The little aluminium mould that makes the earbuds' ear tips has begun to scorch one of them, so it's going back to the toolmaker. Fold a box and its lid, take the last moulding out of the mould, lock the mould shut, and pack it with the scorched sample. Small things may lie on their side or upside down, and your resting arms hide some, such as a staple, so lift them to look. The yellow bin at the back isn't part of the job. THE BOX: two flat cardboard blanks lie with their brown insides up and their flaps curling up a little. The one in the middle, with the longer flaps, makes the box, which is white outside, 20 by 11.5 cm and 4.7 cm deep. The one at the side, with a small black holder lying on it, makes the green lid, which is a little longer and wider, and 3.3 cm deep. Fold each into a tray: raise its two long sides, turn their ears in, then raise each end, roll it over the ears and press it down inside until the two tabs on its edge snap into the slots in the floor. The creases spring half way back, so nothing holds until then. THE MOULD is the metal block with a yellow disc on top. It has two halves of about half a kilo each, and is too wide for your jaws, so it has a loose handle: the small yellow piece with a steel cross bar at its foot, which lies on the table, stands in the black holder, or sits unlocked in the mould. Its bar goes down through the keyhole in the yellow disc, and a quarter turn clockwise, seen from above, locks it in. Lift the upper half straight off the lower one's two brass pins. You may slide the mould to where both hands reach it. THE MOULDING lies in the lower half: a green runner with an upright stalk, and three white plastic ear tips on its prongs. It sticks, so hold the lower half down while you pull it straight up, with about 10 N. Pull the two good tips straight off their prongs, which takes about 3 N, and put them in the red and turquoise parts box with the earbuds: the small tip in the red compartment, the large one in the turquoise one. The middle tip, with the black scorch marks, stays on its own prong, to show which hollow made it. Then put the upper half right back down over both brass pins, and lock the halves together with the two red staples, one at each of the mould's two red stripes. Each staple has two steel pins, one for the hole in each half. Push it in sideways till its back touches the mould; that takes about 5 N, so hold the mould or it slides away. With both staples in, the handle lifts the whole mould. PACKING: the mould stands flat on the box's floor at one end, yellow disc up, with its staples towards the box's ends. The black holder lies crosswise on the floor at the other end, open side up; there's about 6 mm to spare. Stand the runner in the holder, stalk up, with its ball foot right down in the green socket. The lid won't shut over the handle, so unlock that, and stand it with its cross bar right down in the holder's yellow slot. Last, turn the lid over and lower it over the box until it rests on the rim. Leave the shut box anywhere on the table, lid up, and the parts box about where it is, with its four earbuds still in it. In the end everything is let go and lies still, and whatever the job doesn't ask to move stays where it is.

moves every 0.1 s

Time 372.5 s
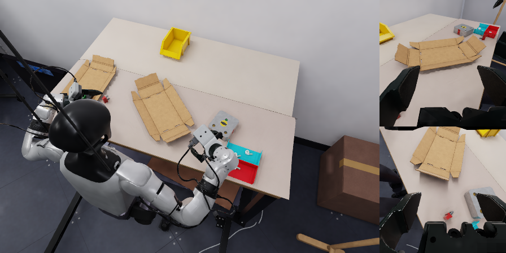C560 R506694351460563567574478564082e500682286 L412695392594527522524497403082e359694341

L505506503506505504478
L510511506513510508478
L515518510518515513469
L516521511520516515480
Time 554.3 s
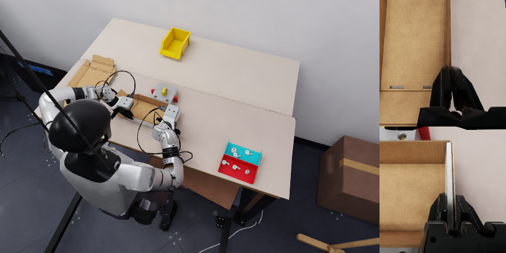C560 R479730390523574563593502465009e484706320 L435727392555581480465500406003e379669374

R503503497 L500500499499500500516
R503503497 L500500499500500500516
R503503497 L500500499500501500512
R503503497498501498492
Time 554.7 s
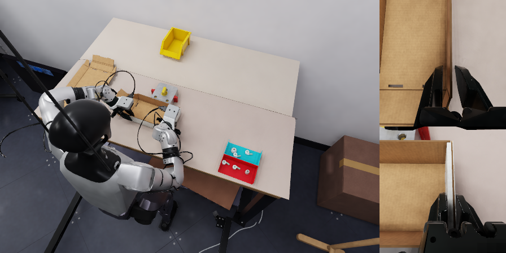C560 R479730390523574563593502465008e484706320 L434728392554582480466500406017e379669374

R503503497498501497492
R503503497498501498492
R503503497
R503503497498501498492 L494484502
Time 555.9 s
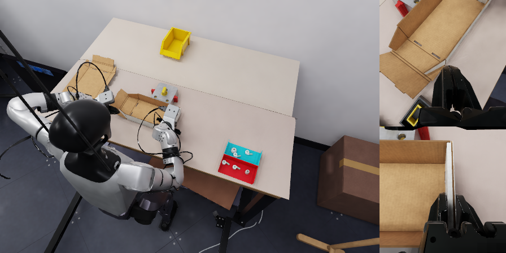C560 R479730390523574563594501465008e484706320 L422715393564573524533503406000e363659359

R502503497 L488494492499458489500
R502503497 L492497493498472493500
R502503498 L497500495497487496500
R502503497 L499502497498497499500
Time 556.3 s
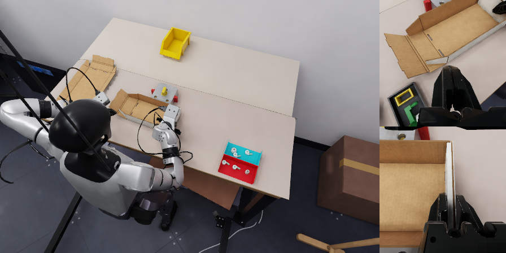C560 R479730390523574564594501465008e484706320 L420714392560568542558499419000e360657354

R502503497 L498503498
R502503497 L498503498
R502503497 L497503498
R502503497 L498502498
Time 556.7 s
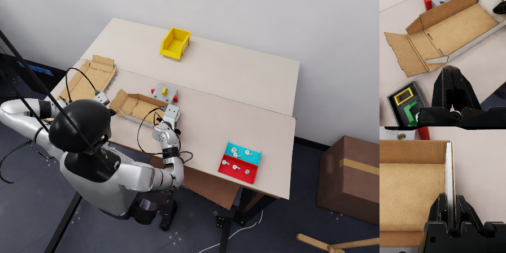C560 R479730390523574564594501465008e484706320 L419714391560568543559499419000e360657354

R502503498 L499502499
R502503497
R502503497
R502503497
R502503498
R502503498 L500516503
R502503497 L499531506
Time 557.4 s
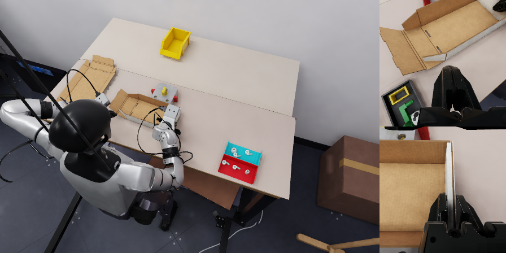C560 R479730390523574564594501465008e484706320 L420718390560569541559496419000e361658355

R502503497 L500536511501499500500
R502503498 L501531516503497501500
R502503497 L505517524503493501500
R502503497 L508506531502490501500
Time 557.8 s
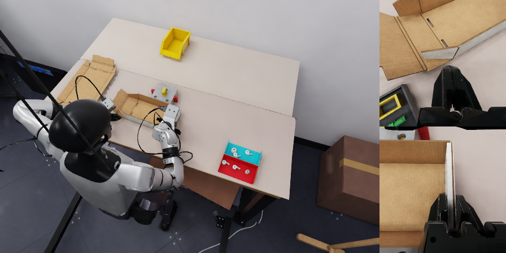C560 R479730390523574564594501465008e484706320 L421728394558569543562497421000e364665362

R502503498 L510496535501487501500
R502503498 L512492537500485501500
R502503497 L512481538500480502500
R502503497 L513472538499476502500
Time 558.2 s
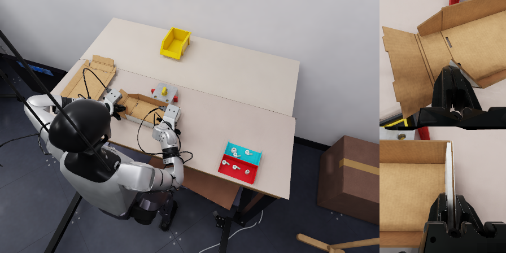C560 R479730390523574564594501465008e484706320 L425726406549570552574498433000e369668368

R502503498 L514474541499480501500e522506516
R502503497 L516482544499486500500e526511517
R502503497 L517487551501492499500
R502503497 L517489555502496500500
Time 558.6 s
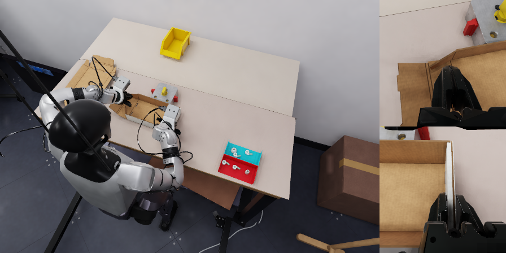C560 R479730390523574564594501465008e484706320 L432721421538572558585497447000e380672374

R502503497 L512503545
R502503497 L504517536503498501500e528520506
R502503497 L495518513503498501500e506521499
R502503498 L491511496
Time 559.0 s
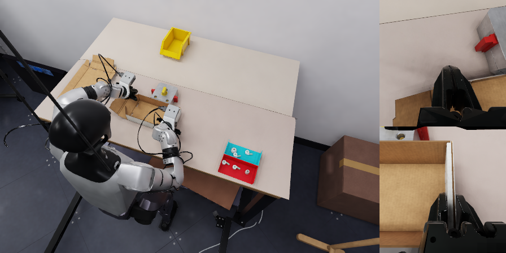C560 R480730390524574563593500464008e484706320 L433728430536572559587497450000e387677376

R501503498 L489503478
R501503498 L494492475503502499500
R501503498 L496480472504503497500
R501503498 L497474471503504496500e472497486
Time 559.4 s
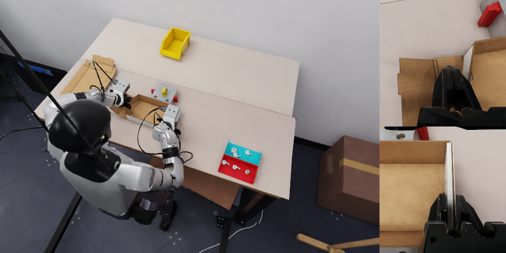C560 R480730390524574563593500464008e484706320 L428730422535573559586500449000e379678373

R501503498 L497461472505505495500e471491484
R501503498 L497451474506507495500
R501503498 L481455491501503489500
R501503498 L466472503492498484500
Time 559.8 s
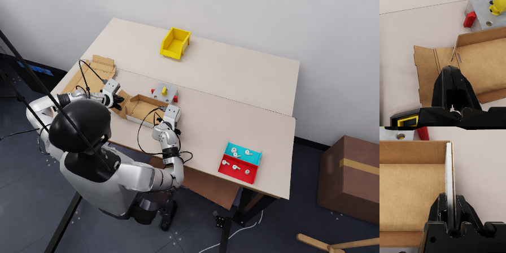C560 R480730390524574563593500464008e484706320 L421718413542570558584494446000e368672366

R501503498 L453484517487493479500
R501503498 L450486525486491477500
R501503498 L462502521485491480500e497507496
R501503498 L475517515484492483500e504522505
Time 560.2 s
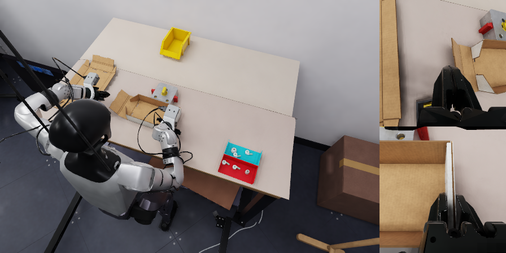C560 R480730390524574563593500464008e484706320 L406719418553570548584463460000e363669361

R501503498 L494532506485495487500
R501503498 L501536505487496491500
R501503498 L502526502492498495500
R501503498 L497511503497498499500
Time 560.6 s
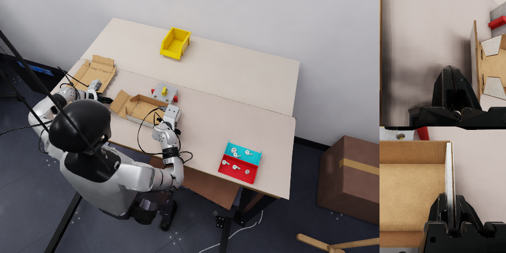C560 R480730390524573563593500464008e484706320 L407730418560570540580448471000e367678365

R501503498 L496498504
R501503498 L500496503
R501503498 L500496503
R501503498 L500496503
R501503498 L500496502
R501503498 L500496502
R501503498 L500497502
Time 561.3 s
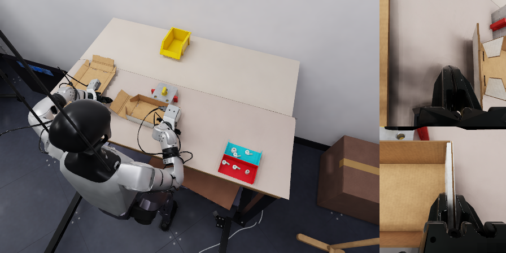C560 R480730390524573563593500464008e484706320 L406730419559570540581449471000e367678365

R501503498 L499498501
R501503498 L499499501
R501503498
R501503498
R501503498
R501503498 L516502493499501500514
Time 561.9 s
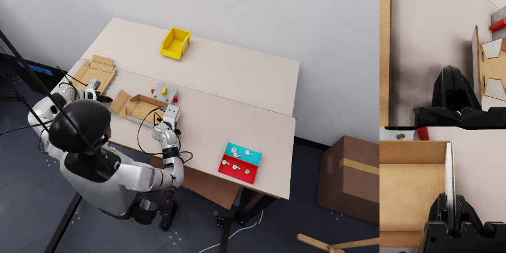C560 R480730390524573563593500464008e484706320 L406730419559570541581449471000e367678365

R501503498 L531503487499500500508
R501503498 L539498484500500498515
R501503498 L539492485501499495509
R501503498 L531486489502498494523e499517493
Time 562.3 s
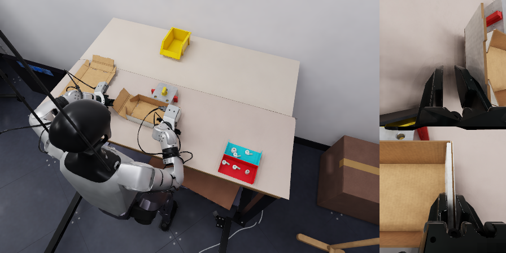C560 R480730390524573563593500464008e484706320 L417730414558570542581449471020e367681364

R501503498 L526483491502498493518e500519492
R501503498 L517477496503499494530
R501503498 L511475499503499494522
R501503498 L515482496502500495514
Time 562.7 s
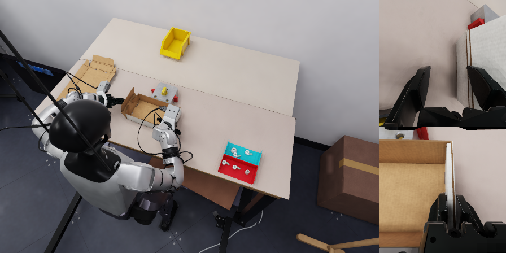C560 R480730390524573563593500464008e484706320 L421725414560566545580447472052e367685361

R501503498 L520490492501501496500
R501503498 L524495490
R501503498 L523498489e513521499
R500503498 L521499489498501498485e514521498
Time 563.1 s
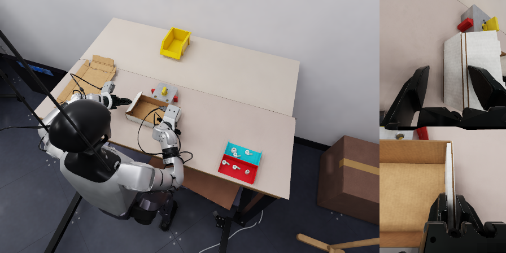C560 R480730390524573563593500464008e484706320 L428723411562564546578444472052e370691361

R500503498 L518499490498502498485
R500503498 L513502492500501501482
R500503498 L514503492501501502489
R500503498 L511506493506500511492e515515499
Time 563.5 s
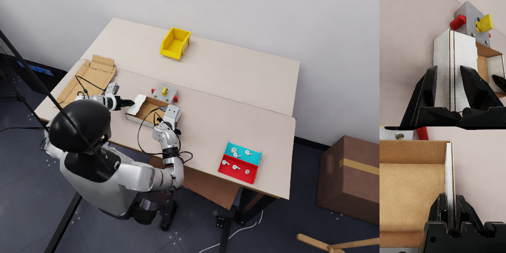C560 R480730390524573563593500464008e484706320 L433723410561564546579445472032e373695361

R500503498 L507508494511500520500e518516500
R500503498 L503509496514500527493
R501503498 L498508498515500530494
R500503498 L499512498512501526500
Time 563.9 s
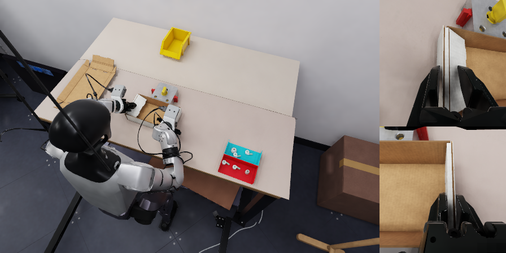C560 R480730390524573563593500464008e484706320 L434725409541571557591474467025e379699362

R500503498 L500515496509501521500
R500503498 L500517496506502518500
R500503498 L500517496505501516500
R500503498 L497512498503501511489e508507497
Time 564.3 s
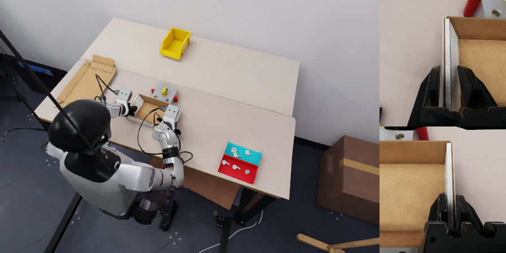C560 R480730390524573563593500464008e484706320 L433730409528573562594494465022e383700363

R500503498 L494508499502501506489e502505496
R501503498 L494504500501501502480
R500503498 L496504500501501502484
R500503498 L499503498500501501492
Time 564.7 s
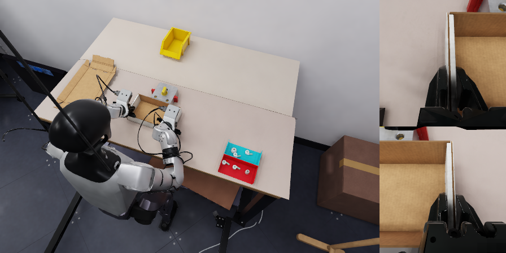C560 R480730390525573563593500464008e484706320 L432730410526573563593497464009e383701363

R501503498 L499503498500500502492
R500503498 L499503498500500502492
R500503498 L499503498
R500503498 L499503498
R500503498 L499503498
R500503498 L499503498
R500503498 L499503498
R500503498 L499503498500500501514
R500503498 L499503498500500501505
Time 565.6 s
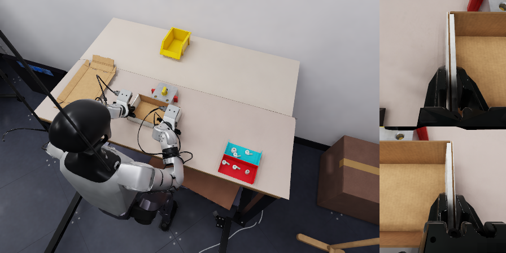C560 R480730390525573563593500464008e484706320 L432731410526573563593498464010e383701363

R500503498 L499502498
R500503498 L503499499
R501503498 L503498499
R500503498 L502498500
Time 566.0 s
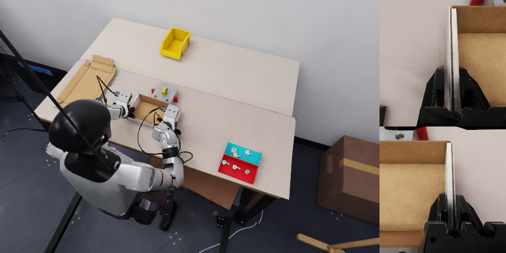C560 R480730390525573563593500464008e484706320 L431732409525574563594499465014e383701362

R500503498 L502499500
R500503498 L502499500500501499513
R500503498 L501499500500501499513
R500503498 L501499500500500500508
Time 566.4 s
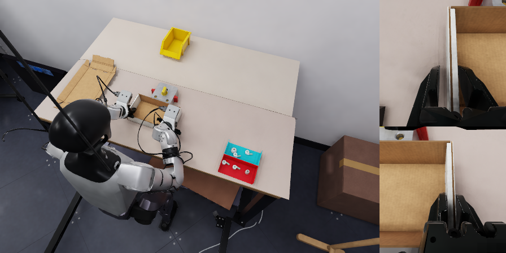C560 R480730390525573563593500464008e484706320 L432731409525573563593499464025e383701362

R500503498
R500503498
R500503498
R500503498
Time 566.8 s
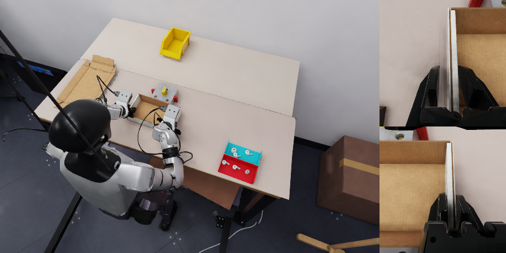C560 R480730390525573563593500464008e484706320 L432731409525573563594499465026e383701362

R498503492 L500499500500500499511
R496503486 L500497500501500499511
R494503483498500500509 L500489500504500498507
R490503485498498500500 L499482501507500497500
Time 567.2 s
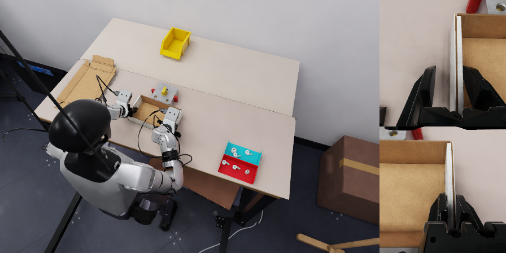C560 R481730386528573562592498461009e483707317 L432729409526571565593499464037e382701362

R490502490498497501514 L498473501511504495500
R491499496500497501514 L498466501514509494500
R491497500502497501524 L497466500515515496500
R492496502502497501517 L497469499514518498500
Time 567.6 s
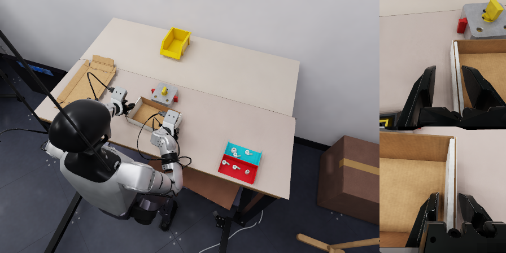C560 R480731383528575560592497461032e483707315 L431719409538560571588500453037e376697361

R492486503506497500509 L492482497511522506489
R493475503510497498500 L489492496510524511489
R494457504517490496500 L484500496509526516486
R496446504522484494500 L483503495508526517491
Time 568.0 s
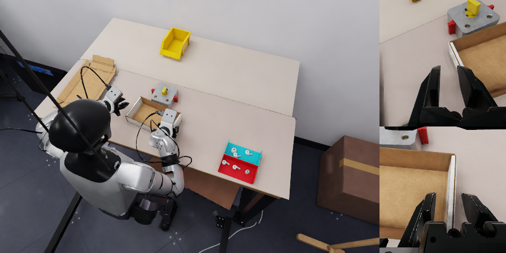C560 R480723384526567570594498467037e486705313 L427716408551558564569517430022e367688360

R505451501516472497495 L483503495508526517491
R512463498507464500495 L484503495508526516495
R520473495498459501500 L484503496509526516500
R519478494494457503500 L484503497509527516500
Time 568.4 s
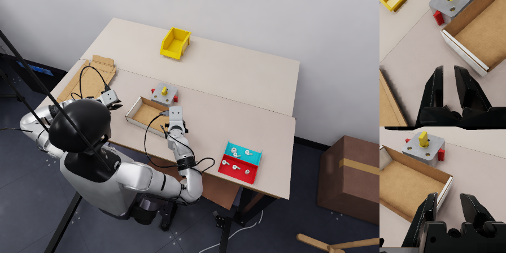C560 R485712381494563578600497510033e500692306 L422717406558563551539534414015e362678358

R522482495494461497500 L483503497509527517500
R522482498497463492500 L482503497509526517500
R515489498500466483500 L482504497509526517500
R514494498503468475500 L481505497509526517500
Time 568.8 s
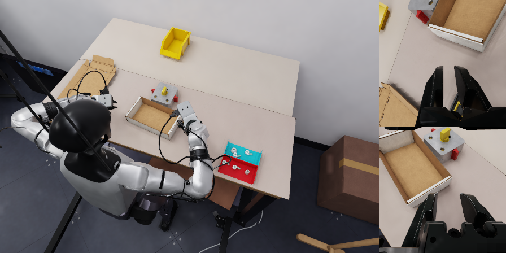C560 R491708380470568566585488551033e506678305 L417717404560570539503547412015e359671356

R510496498505469470500 L480505497509527518500
R511494500506469468500 L479505497509527519500
R511494499506469468500 L479504497509526519500
R512494499506470468500 L478503497509526518500
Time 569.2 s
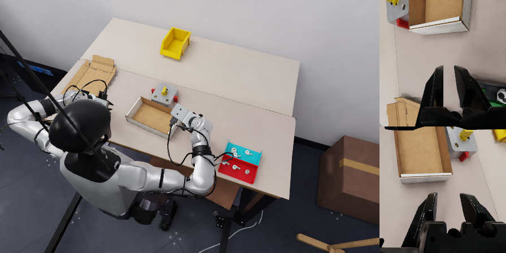C560 R493707379471575560550459576033e507674307 L412719402556578527465552422015e359668356

R512494499506470468500 L477504497509526518500
R512493500506470467500 L477504497508526518500
R512494499506470467500 L477504497508526519500
R512494499505470467500 L476504497509526519500
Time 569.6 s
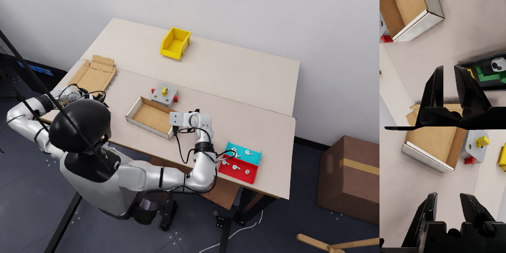C560 R496706378479580556501443582033e507671309 L406720400548586519433549444015e360667356

R512494498505470468500 L476504497509526519500
R512493499505470468500 L476504497508526519500
R512494498505470468500 L476504498508525519500
R513493499505470468500 L477505497508525519500
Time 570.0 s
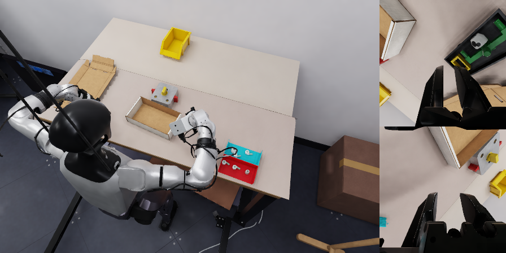C560 R499704378489583555450447569033e507669311 L400721399534593515411537475015e360666357

R513493499505470468500e500498505 L476505496508525519500
R514493499505470468500 L477504496508525518500
R513491500506470468500 L476504497508525518500e499501499
R513490500507470468500 L475502498508525518500e499500498
